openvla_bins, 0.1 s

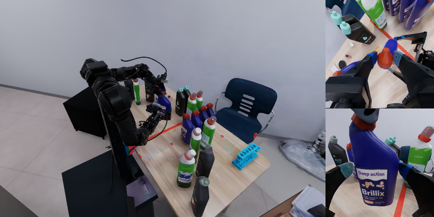R 6 -23 1032, 45 -68 58, 89 30 -34, 93. L 7 -93 989, 60 60 54, -22 77 -60, 32. Camera 784, 0 -80 -60

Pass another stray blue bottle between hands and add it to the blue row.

128 127 129 128 128 127 243 128 128 127 127 129 129 0
